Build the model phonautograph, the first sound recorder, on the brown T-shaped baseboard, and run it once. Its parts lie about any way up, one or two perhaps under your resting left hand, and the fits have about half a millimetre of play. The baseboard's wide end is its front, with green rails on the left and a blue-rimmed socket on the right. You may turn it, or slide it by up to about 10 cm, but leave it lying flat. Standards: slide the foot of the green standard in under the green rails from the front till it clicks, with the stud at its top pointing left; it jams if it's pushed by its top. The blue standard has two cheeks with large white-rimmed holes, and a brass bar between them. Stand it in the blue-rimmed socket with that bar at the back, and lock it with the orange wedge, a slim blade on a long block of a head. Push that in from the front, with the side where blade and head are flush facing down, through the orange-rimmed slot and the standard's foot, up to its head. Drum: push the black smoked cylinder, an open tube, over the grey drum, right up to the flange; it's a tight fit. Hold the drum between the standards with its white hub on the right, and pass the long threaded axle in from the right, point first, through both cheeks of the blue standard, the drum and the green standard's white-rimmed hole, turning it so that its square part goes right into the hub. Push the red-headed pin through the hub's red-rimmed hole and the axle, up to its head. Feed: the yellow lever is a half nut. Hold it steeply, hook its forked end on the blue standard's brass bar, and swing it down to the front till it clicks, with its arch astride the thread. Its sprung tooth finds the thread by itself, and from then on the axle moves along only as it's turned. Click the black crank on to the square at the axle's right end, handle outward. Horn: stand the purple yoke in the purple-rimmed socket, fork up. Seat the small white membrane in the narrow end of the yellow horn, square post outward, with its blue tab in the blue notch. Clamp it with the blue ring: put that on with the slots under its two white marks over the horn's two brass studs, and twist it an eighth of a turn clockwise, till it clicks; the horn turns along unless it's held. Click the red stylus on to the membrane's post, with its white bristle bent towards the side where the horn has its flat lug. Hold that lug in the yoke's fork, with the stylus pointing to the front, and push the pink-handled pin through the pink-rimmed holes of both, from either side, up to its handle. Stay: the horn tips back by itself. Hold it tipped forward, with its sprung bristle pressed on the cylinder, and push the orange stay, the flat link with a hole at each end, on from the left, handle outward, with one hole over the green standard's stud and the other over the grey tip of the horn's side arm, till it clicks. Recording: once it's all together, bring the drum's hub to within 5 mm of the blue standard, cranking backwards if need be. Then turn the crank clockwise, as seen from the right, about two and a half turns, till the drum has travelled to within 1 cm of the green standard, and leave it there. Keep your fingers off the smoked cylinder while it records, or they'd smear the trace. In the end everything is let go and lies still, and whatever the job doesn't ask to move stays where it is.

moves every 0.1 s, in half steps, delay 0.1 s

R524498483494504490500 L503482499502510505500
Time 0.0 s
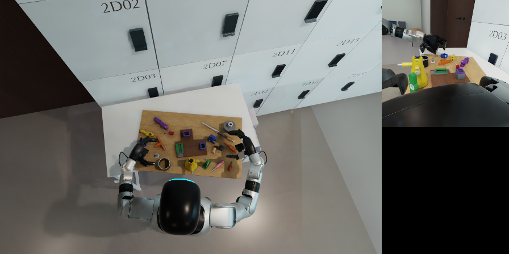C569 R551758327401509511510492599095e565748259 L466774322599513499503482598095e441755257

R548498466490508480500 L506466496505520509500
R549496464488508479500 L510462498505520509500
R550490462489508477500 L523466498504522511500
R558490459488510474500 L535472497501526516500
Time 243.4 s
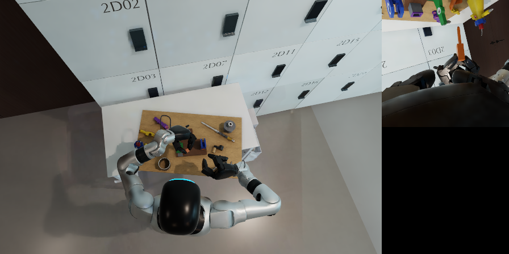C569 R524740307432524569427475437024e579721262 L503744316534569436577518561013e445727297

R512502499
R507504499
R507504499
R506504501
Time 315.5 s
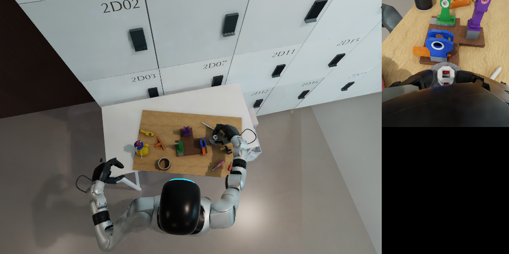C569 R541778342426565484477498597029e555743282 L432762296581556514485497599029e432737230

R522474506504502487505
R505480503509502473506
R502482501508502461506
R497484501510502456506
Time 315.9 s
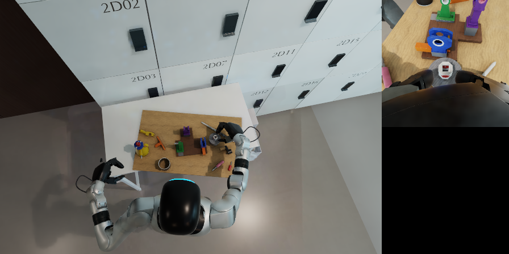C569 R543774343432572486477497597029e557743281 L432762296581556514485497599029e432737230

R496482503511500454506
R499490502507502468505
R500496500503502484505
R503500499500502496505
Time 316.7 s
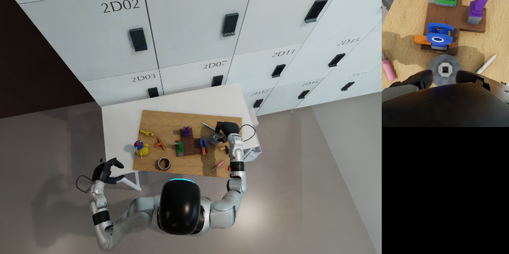C569 R542772343451586490476497597030e557745278 L432762296581557514485497599029e432737230

R504500502500502500505
R497510501500502500505
R493518501500500500505
R491522500500500500505
R492516498501500498505
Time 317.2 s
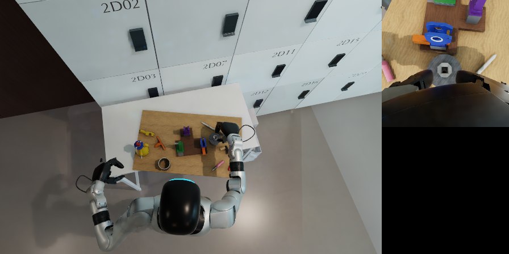C569 R542774343450586491477497597030e556745278 L432762296581557514485497599029e432737230

R492514498501500498505
R491514500501500498505
R488514501500500500505
R489518499500500500505
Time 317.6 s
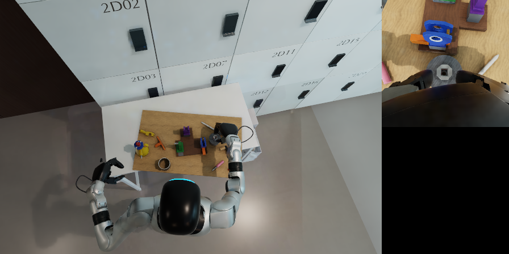C569 R541776343451587491478497597030e555746278 L432762296581557514485497599029e432737230

R492516498500500500505
R494512499501498498505
R496508500499498497505
R496506498498498499505
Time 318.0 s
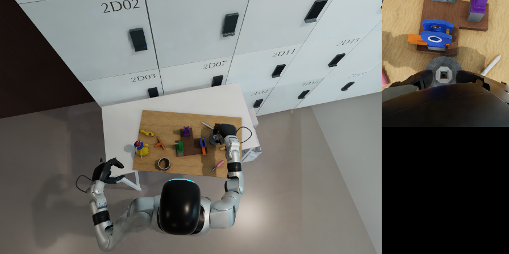C569 R540778343451587492478497597030e554747277 L432762296581557514485497599029e432737230

R496502500500498500505
R496500500500498500505
R497500501500500500505
R497500501500500500505
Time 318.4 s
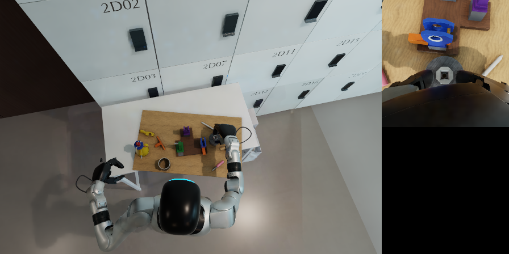C569 R540778343451587491477498597030e554747277 L432762296581557514485497599029e432737230

R497498501500500500505
R499498502500500500505
R499498502502500501505
R499500502500500500505
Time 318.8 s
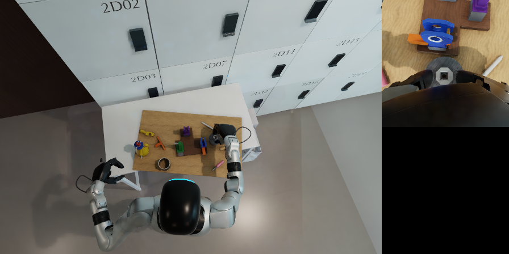C569 R540778343451587491477498597030e554747278 L432762296581557514485497599029e432737230

R500500500500500500468
R500500500500500500468
R500500500500500500478
R501500498500500500482
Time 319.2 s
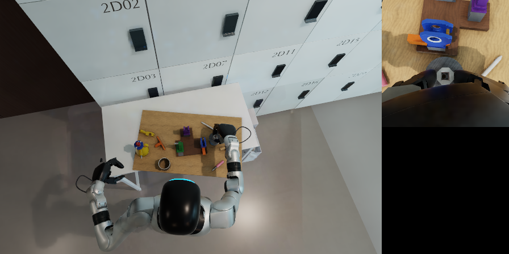C569 R540778343451587491478497597021e554747278 L432762296581557514485497599029e432737230

R500500500500500500482
R500500500500500500482
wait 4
R503478499
R506456501
R511428510501500498490
R514414518502502496490
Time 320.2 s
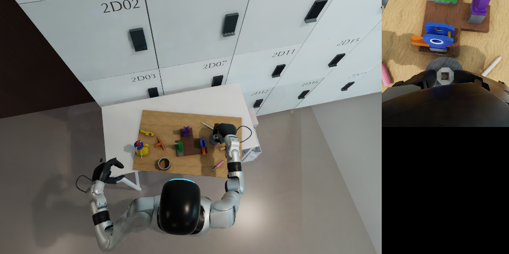C569 R540774343452587490477499597021e555746278 L432762296581557514485497599029e432737230

R497394516501498498490
R479384512500492500490
R445390500498482504490
R419408487496472505490
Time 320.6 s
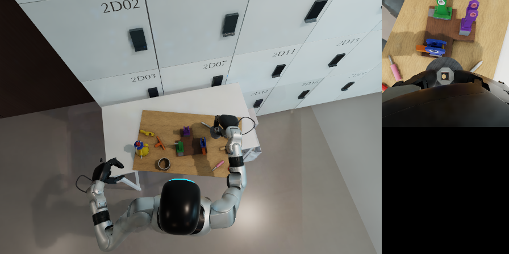C569 R538756346454588489473498596021e556740283 L432762296581557514485497599029e432737230

R411442477496468505490
R415464474496468505490
R419476474496470503490
R445482484499480502490
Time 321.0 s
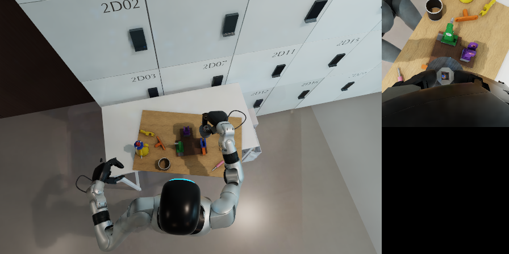C569 R524746342456587479456500590021e552736288 L432762296581557514485497599029e432737230

R445488480499480502490
R439492475499476502490
R424490469499470502490
R425494466500468500490
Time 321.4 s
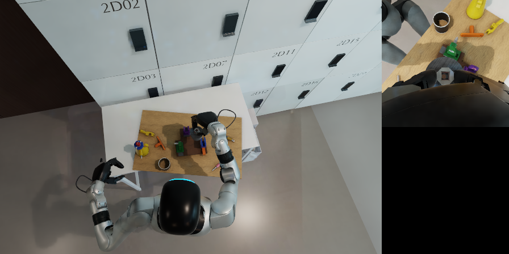C569 R513745338458587472444500583021e548736290 L432762296581557514485497599029e432737230

R425500461500466500490
R430502461500468500490
R429506459501468498490
R430510457501466498490
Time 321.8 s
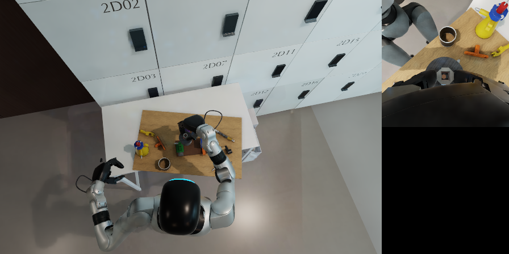C569 R501745332465587464430501571021e543737291 L432762296581557514485497599029e432737230

R440512459503470499490
R442516458502472501490
R440518455504470502490
R448518461502474501490
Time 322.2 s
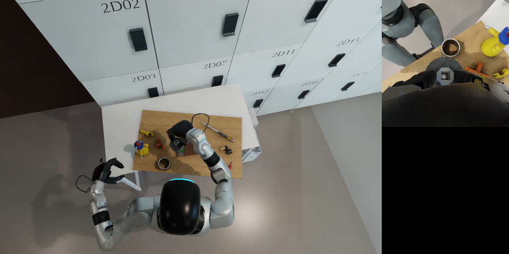C569 R491748325473587460418501558021e539739290 L432762296581557514485497599029e432737230

R453526459501476503490
R454536457501476503490
R453538455503474504490
R468524471503482504490
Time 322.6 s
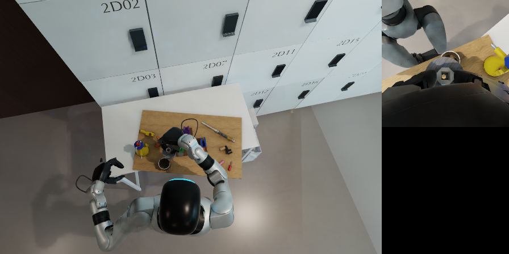C569 R482753318479587456411501545021e536742289 L432762296581557514485497599029e432737230

R477524478501488503490
R482528482500490504490
R480528481500490504490
R483524485500492504490
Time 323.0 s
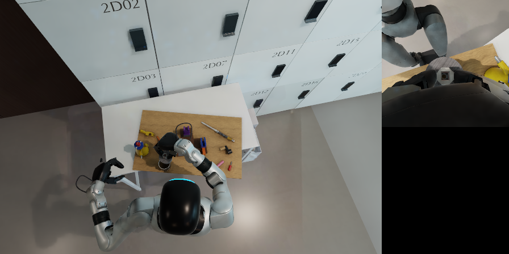C569 R479758314481588455407499538021e535744287 L432762296581557514485497599029e432737230

R487516489
R491514491
R490512493499498502490
R491514491
